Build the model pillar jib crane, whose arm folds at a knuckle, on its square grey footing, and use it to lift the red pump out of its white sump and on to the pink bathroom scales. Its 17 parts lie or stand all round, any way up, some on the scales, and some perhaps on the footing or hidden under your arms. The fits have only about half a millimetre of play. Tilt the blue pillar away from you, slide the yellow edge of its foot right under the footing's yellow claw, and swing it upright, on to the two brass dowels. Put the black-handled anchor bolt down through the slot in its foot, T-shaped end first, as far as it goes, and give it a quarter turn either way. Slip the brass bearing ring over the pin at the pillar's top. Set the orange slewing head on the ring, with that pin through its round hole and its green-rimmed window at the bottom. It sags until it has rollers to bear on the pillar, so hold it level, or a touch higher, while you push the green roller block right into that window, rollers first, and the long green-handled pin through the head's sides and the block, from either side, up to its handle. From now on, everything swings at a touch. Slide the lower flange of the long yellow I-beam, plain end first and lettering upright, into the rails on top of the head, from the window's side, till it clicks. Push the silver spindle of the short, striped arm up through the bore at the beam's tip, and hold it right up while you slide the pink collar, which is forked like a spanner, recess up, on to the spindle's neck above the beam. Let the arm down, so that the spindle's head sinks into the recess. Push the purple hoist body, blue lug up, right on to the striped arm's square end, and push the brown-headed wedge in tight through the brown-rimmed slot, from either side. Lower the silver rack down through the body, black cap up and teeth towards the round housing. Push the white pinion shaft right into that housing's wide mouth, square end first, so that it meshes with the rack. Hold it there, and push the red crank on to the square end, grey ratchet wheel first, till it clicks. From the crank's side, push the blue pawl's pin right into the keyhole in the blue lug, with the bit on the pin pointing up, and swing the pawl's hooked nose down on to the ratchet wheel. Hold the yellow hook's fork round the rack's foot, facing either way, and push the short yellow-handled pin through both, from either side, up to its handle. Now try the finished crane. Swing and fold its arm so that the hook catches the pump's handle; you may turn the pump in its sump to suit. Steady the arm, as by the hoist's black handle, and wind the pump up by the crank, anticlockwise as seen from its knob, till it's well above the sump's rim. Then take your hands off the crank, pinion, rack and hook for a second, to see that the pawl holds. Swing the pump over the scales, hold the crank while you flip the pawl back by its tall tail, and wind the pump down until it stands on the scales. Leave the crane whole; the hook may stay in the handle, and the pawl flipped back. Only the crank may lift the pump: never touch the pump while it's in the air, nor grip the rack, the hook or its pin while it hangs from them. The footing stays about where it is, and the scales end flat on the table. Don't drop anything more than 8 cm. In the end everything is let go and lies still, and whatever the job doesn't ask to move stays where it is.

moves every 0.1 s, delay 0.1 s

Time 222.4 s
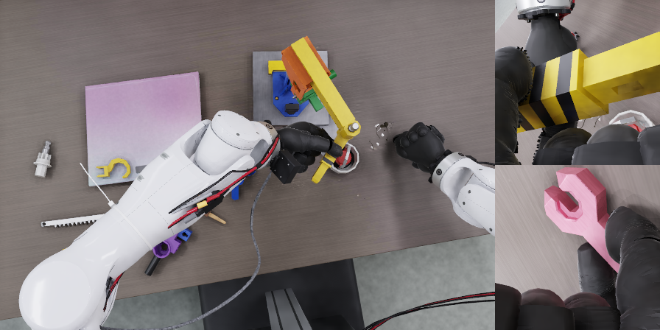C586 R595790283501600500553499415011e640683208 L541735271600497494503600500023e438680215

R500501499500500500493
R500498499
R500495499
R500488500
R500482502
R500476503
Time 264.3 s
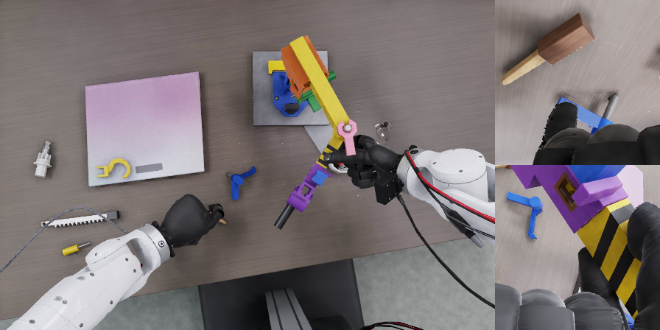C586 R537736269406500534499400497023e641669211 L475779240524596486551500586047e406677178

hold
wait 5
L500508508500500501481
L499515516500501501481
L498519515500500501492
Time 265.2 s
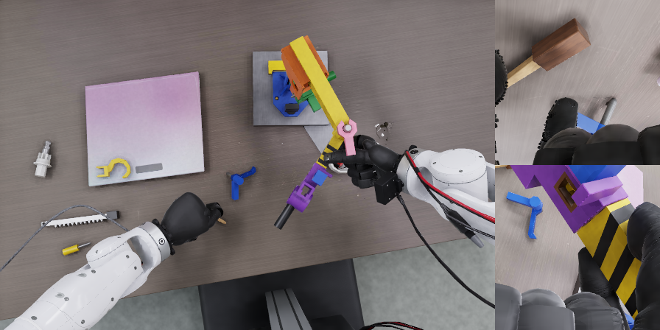C586 R537736269406500534499400497023e641669211 L475781242523596485552501586034e407678179

L496521511
L497518505
L497514503
L498508501500500500491
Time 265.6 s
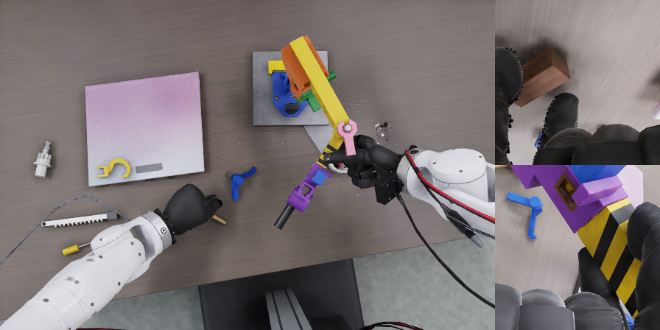C586 R537736269406500534499400497023e641669211 L474788245522596485552501586029e410682184

L499505500500500500491
L500502500500500500492
L500502500
hold
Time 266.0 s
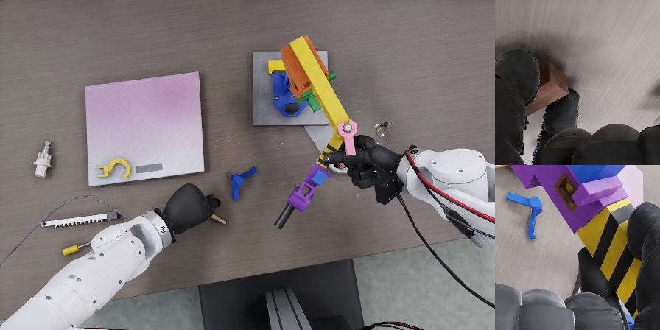C586 R537736269406500534499400497023e641669211 L474790246523596485552501586018e411683185

hold
L500502500500500501484
L500502500500500501484
L499501499500500501490
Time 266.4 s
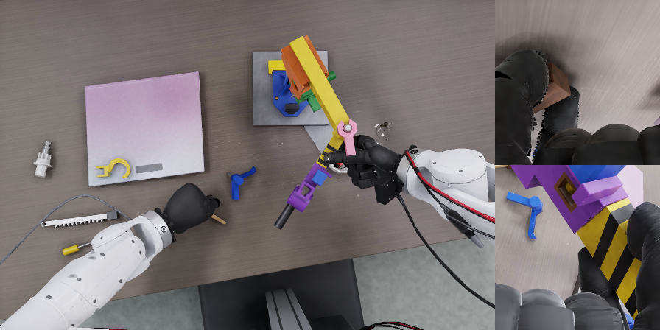C586 R537736269406500534499400497023e641669211 L474790246523596486552501586013e411683185

L499501499500500500490
L499501499500500500490
L499498499
L499495499
L500488500
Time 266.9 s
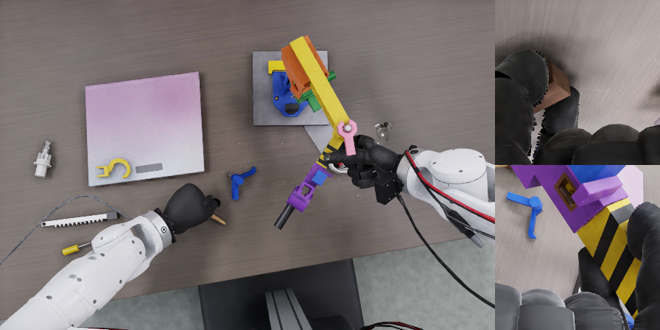C586 R537736269406500534499400497023e641669211 L474790245522596486552501586013e411682185

L501482501
L501477502
L501474502
L502482502
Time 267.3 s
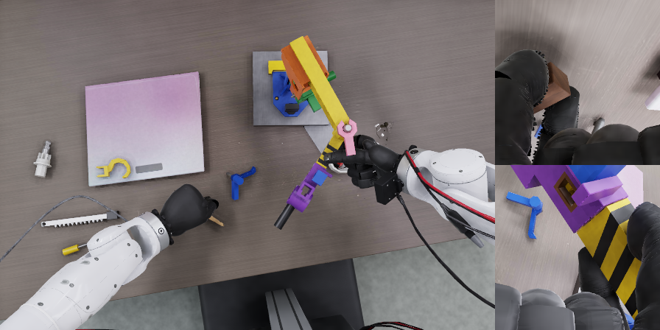C586 R537736269406500534499400497023e641669211 L473783245522596485552502586013e409679183

L502491502
L502497501
L501498501
L501498501
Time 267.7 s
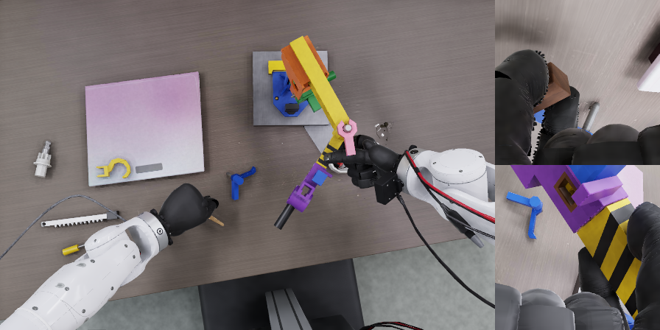C586 R537736269406500534499400497023e641669211 L473780245522596485552501586013e408677181

L501498501
L501498501
L501498501
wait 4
L506493505
L511486510
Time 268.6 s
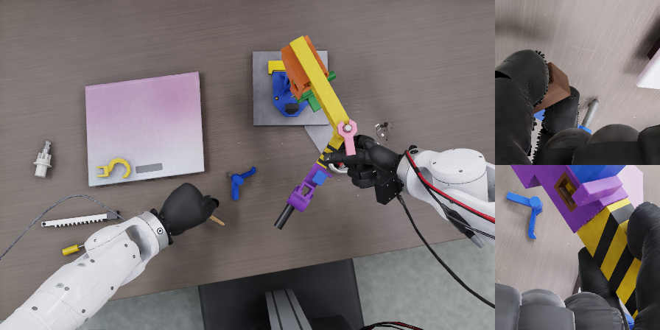C586 R537736269406500534499400497023e641669211 L474780246522596485552501586013e408677182

L521474519502500499490
L527467524
L531462527502500498490
L531461527
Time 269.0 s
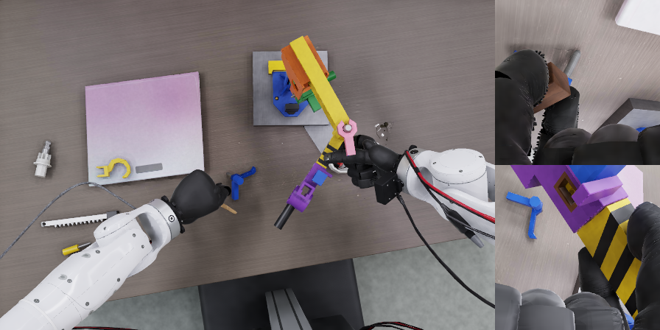C586 R537736269406500534499400497023e641669211 L482769253524596486551500586013e409675185

L531462527502501499490
L532461528503501499490
L531461527
L531461527502500499490
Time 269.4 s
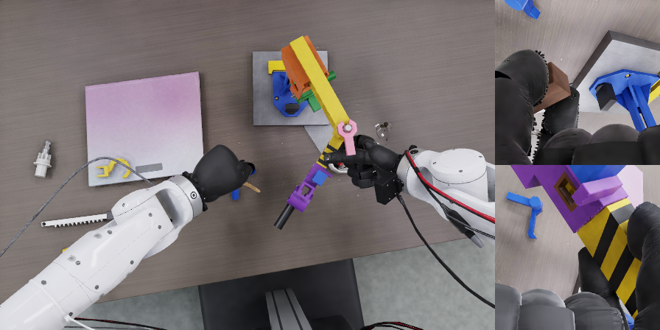C586 R537736269406500534499400497023e641669211 L494754263525596488551498586013e412672192

L530461528503500498490
L529462528503500499490
L526471519
L525479510
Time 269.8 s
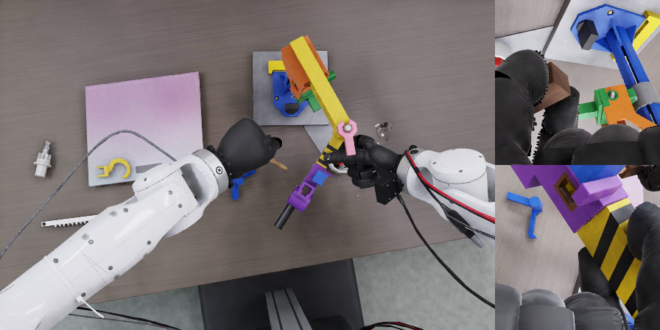C586 R537736269406500534499400497023e641669211 L506739273527596490551494586013e417669200

L516491502
L510497498
L506501496
L507501495
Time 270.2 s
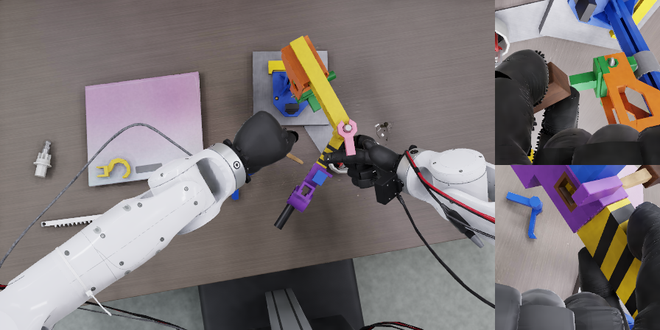C586 R537736269406500534499400497023e641669211 L513735274527596491551494586013e420667203

L506501496
L504502497
L501502499
L501502499
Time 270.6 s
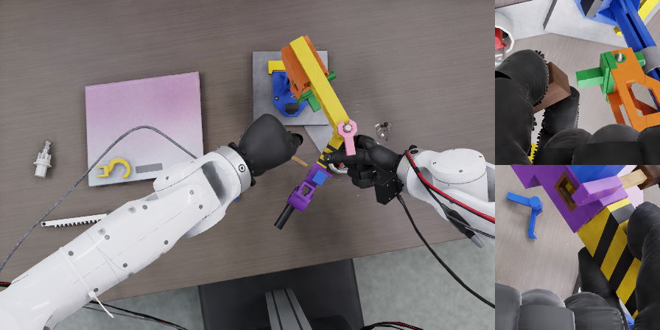C586 R537736269406500534499400497023e641669211 L514735273527596491551494586013e420667203

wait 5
L500501499500502499490
L501501498500503498490
L501501499
L502500499
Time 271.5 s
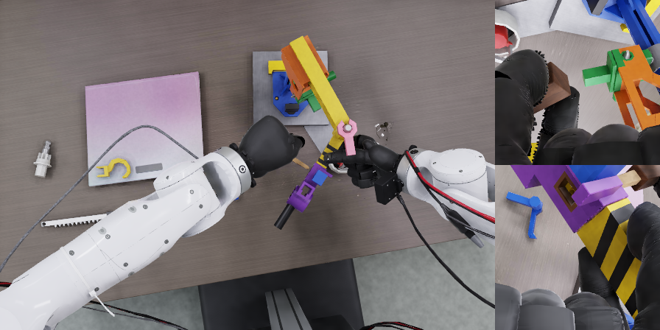C586 R537736269406500534499400497023e641669211 L515736272528595490553493585013e420668203

L503500498
L504500497
L504500497
L504499497
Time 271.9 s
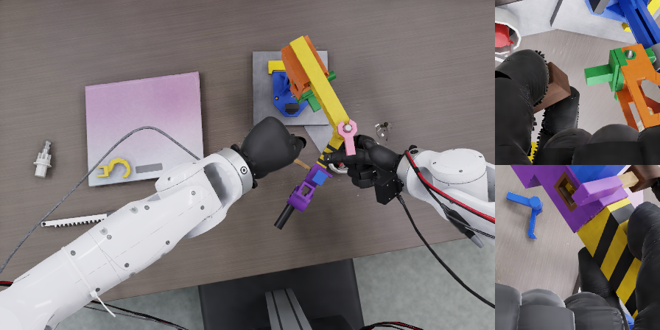C586 R537736269406500534499400497023e641669211 L516736272528595490552493585013e420668203

L505499497
L505499496
L508499494
L509500494
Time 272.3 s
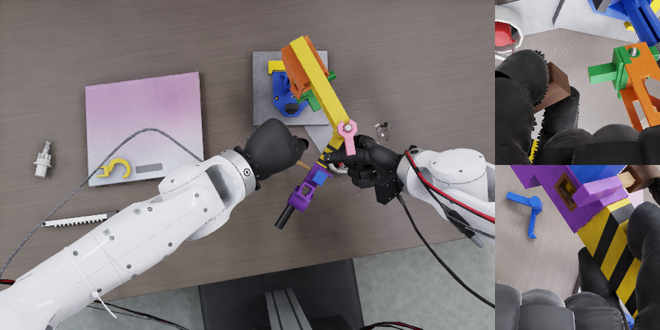C586 R537736269406500534499400497023e641669211 L517736271528596491552493585013e421668204

L509500494
L509499494
L509499494
L508499494
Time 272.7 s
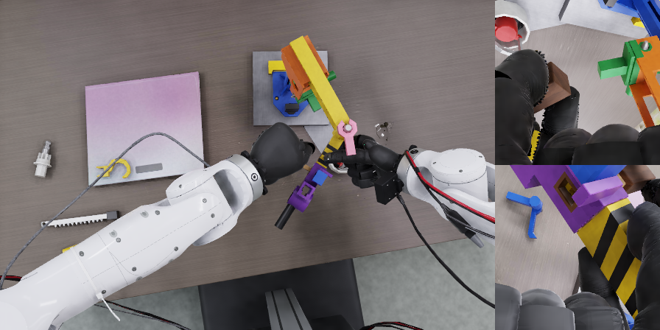C586 R537736269406500534499400497023e641669211 L520736269528596491552493585013e422668205

L506499496
L507499495
L507500495
L507500495
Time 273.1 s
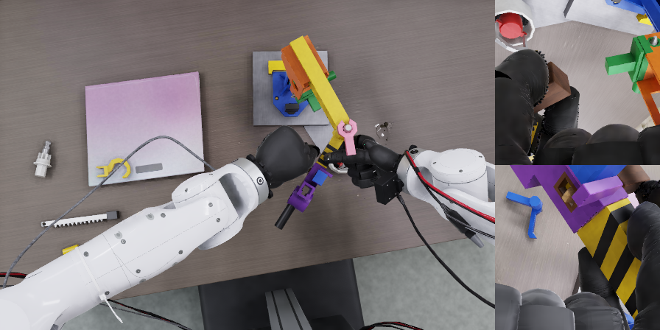C586 R537736269406500534499400497023e641669211 L522736268528596491552493585013e422669205

L505499496
L504499496
L504499496
L504499496
L504499496
L504499497
L504499497
L503499497
L503499497
L503499497
L503499498
L503499498
L503499498
L503499498
L503499498
L503499498
L503499498500501500514
L503499498500501500508
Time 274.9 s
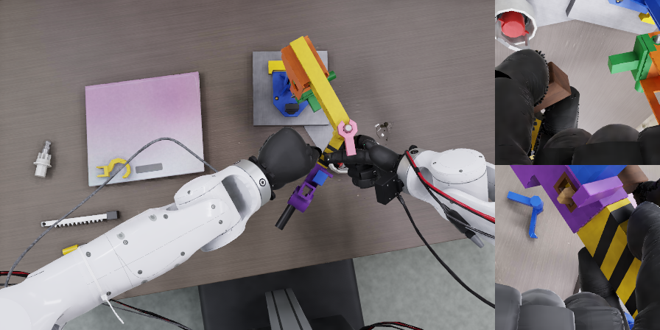C586 R537736269406500534499400497023e641669211 L522736268528596491552493585013e422669205

L503499498
L497500503
L496501504
L496501504
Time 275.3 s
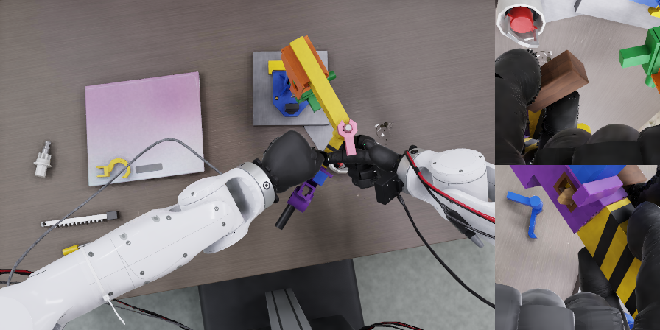C586 R537736269406500534499400497023e641669211 L524736266528595490554493584017e423669206

L496501503500499500518
L495501503500498500518
L497501502500499500509
hold
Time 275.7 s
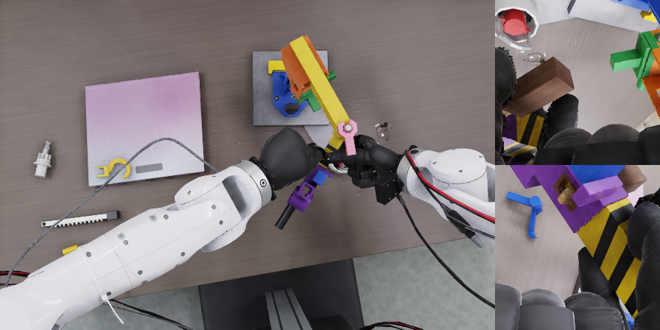C586 R537736269406500534499400497023e641669211 L523736267528595491552493585033e422668205

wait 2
L501489498
L502477496
L503461496499500498500
L504454496498499497500
